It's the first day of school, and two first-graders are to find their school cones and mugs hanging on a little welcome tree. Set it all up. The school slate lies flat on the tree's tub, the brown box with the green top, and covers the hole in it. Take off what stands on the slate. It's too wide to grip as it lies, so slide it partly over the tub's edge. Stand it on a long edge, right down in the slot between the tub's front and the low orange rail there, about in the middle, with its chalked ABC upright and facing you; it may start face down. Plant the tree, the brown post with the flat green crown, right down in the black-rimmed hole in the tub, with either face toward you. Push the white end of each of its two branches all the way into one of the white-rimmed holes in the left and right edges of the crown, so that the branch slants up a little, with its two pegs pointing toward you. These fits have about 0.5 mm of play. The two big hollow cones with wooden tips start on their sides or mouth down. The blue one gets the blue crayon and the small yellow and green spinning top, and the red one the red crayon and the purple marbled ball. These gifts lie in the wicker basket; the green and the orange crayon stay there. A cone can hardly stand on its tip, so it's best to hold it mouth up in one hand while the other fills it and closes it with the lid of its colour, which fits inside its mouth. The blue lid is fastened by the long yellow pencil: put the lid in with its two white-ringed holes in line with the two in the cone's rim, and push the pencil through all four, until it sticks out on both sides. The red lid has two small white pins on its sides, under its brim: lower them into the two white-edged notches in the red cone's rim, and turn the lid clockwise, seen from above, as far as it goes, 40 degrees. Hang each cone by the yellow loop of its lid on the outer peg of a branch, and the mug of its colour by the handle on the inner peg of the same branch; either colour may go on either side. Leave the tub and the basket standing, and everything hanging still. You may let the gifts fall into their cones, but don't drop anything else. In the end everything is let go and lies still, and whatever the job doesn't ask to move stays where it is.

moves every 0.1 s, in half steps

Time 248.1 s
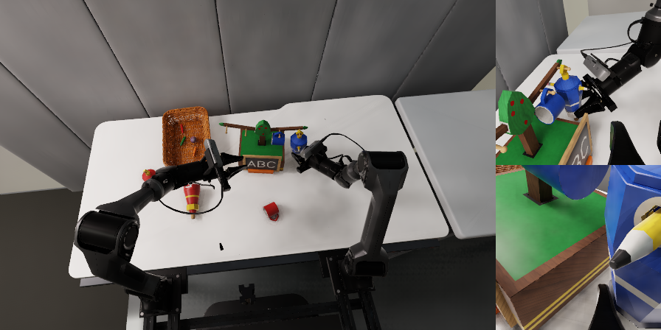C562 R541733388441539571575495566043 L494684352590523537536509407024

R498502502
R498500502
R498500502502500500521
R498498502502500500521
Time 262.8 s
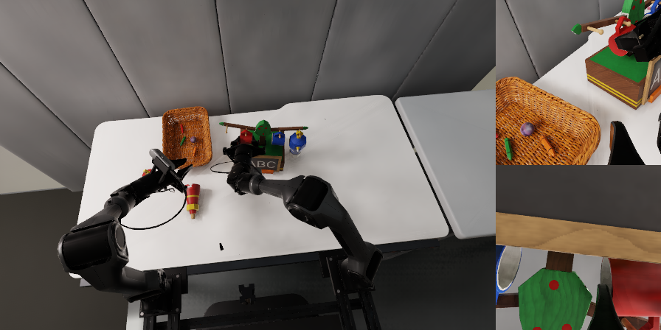C562 R495709391507543590401510503044 L448698359560538570573511432024

R500502502 L500498498502490494516
R500504502 L498498498503478488516
R500504500498500498515 L496500496501462482507
R500504500498502498515 L492502495500452478500
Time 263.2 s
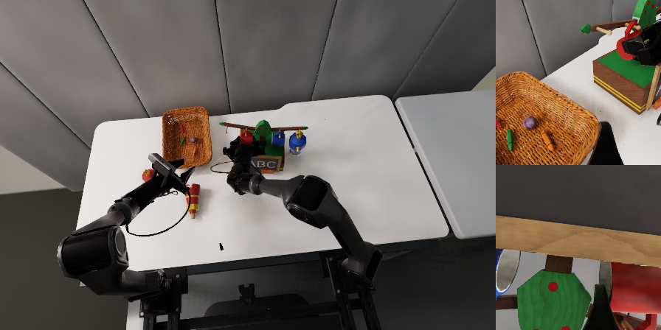C562 R495709391507543590401510503052 L448698357552534578581506442040

R499498490498502500510 L489512489496448478500
R500496478 L487520485494446479500
R501488458 L490532479487450483500
R500478442 L492540475483454487500
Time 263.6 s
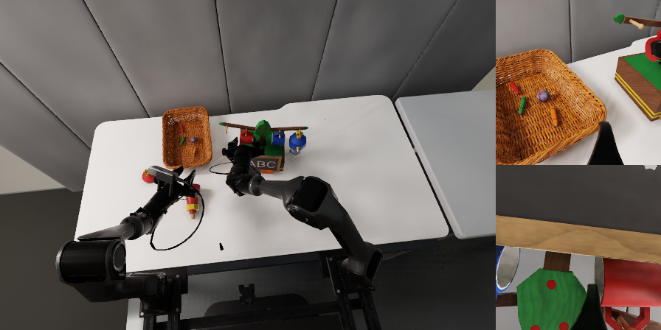C562 R494709388507544590401510503057 L447702354532534588594495467040

R500476442 L499552466477460490500
R504478452 L503562458470464494500
R508486469 L504572446466466497500
R511492483 L507580436462470501500
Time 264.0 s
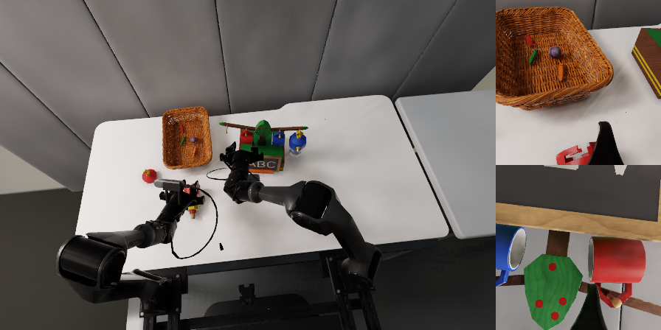C562 R493706382506544590400509502057 L448712346516548586599488488040

R511496489 L504590422456472505500
R511496491 L501598410451474508500
R511496491 L493596399451478512500
R511496491 L488590393451478516500
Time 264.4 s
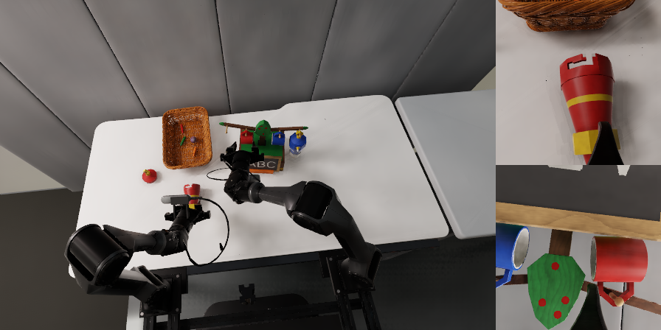C562 R494705382507544590401510503057 L449726332503568573600491504040

R507498492 L483572408461484517500
R502498494 L482554424469486516500
L487532455481492509500
L494518477490496505500
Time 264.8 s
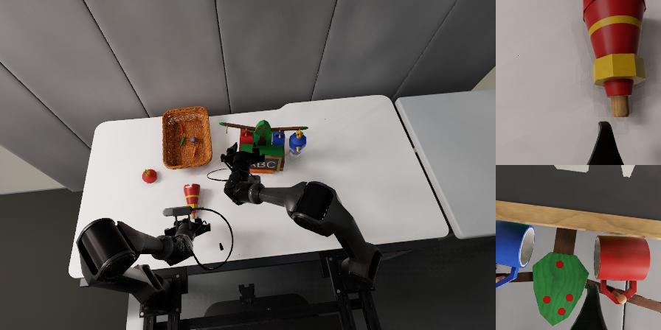C562 R494705381508544589401510504057 L446734321493578562599499513040

L497510490494500504500
L500508494
L500506494
L500506494
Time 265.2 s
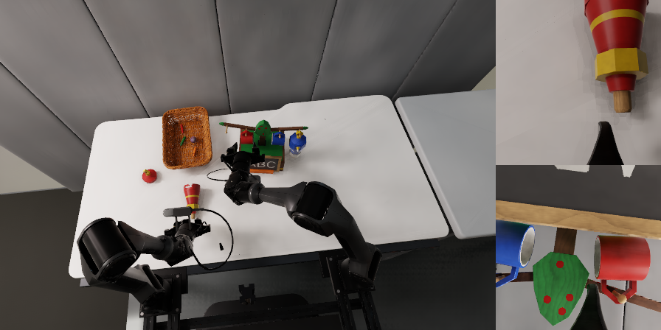C562 R494705381508544589401510504057 L446734321493579561599500512040

L500504496
L500504498
hold
hold
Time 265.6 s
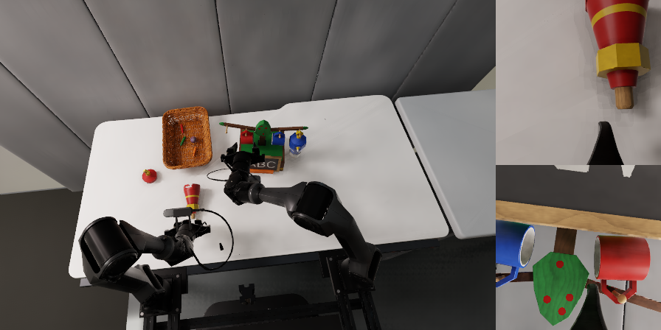C562 R494705381508544589401510504057 L446735320492580560599501512040

hold
hold
L499508510
L499518518
L498530530
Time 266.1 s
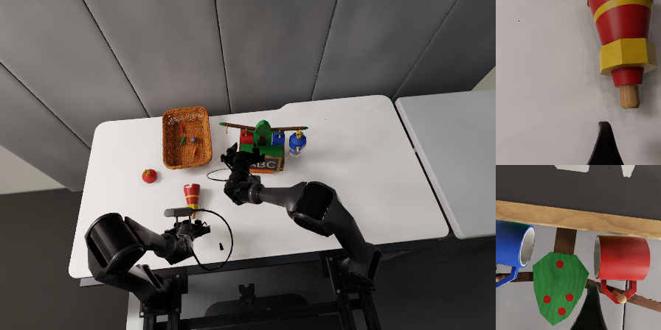C562 R494705381508544589401510504057 L445738321491581558599502512040

L501536538
L503530540506500496500
L505522536508500495500
L506510529508500497500
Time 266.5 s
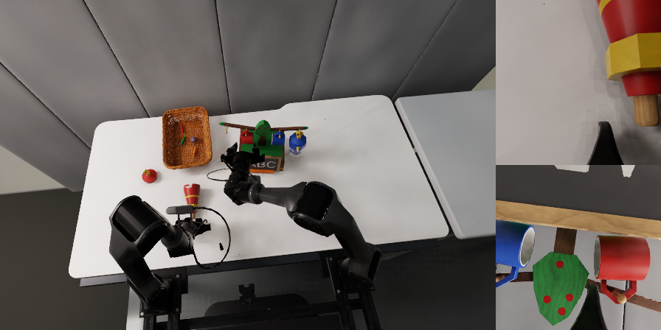C562 R494705381508544589401510504057 L445744324492581558599502511040

L504502522506498496500
L503496518506498496500
L501494516506498498500
L501494514506498498461
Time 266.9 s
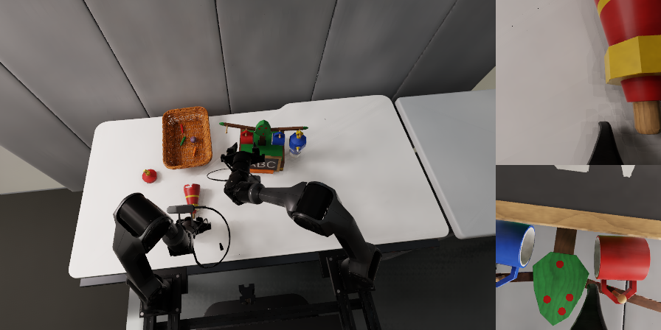C562 R494705381508544589401510504057 L445745325492581558599501511032

L503494514506498498461
L503494514506498498477
L501494512506500498488
L501494510504500498488
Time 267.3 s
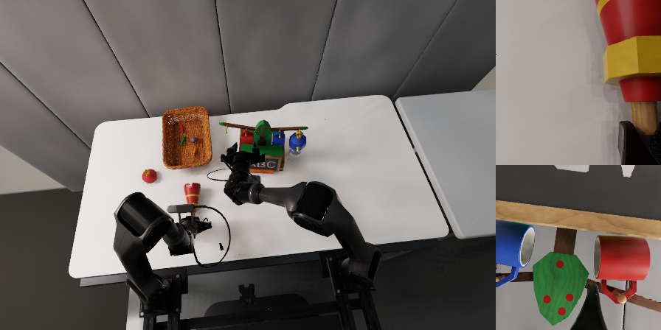C562 R494705381508544589401510504057 L445744326493580559599501511014

L502496506502500498488
hold
hold
hold
hold
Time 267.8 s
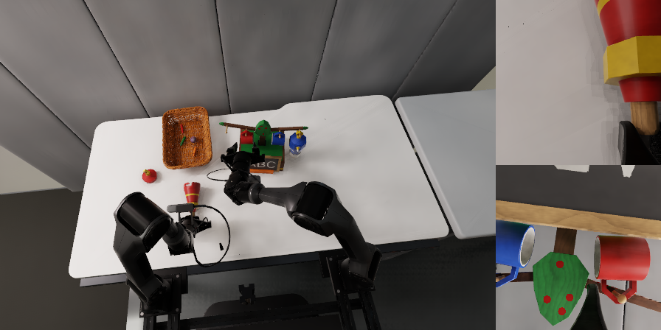C562 R494705381508544589401510504057 L445744327492580559599501512014

R498498500497502518511 L500484502
R496496498493504534511 L498472502502500502490
R492494493485510563506 L498458500
R487492491480512581500 L496450496
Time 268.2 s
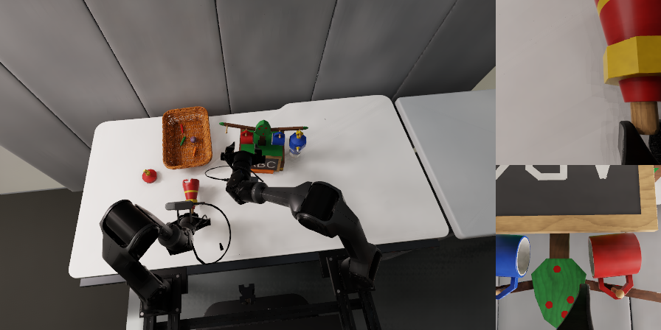C562 R494704380502548588401491507068 L445738328492578562599500512014

R487492489473516594500 L503456492
R485492485468518600500 L505466488494502500490
R482494477464520600500 L507484488494502498490
R480494472462522599500 L507494490494502498490
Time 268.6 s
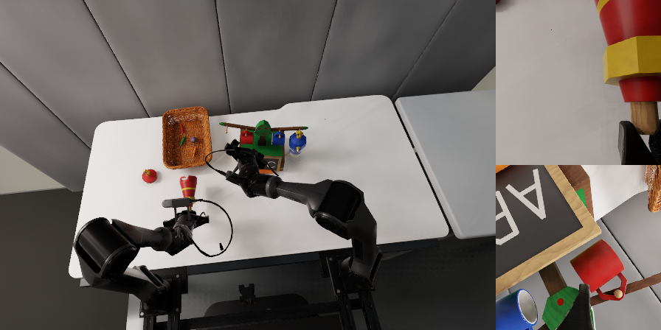C562 R492703376483558580420445523069 L444733328491579561599501513014

R478494466458524599500 L507500492
R481492464455524597500 L506500494
R481492458451526595500 L506502494
R479490456447526594500 L506502494
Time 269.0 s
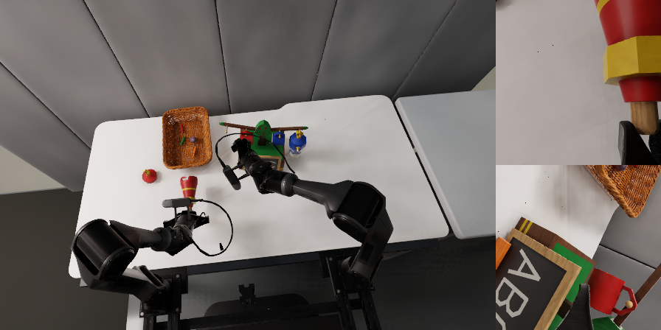C562 R490702370464562570460422549069 L444733327492579560599500512014

R479488452443526592500 L506502496
R480486448441526592500 L504500498
R480482446437528588500 L506496502
R482480445433528585500 L506494504502502498490
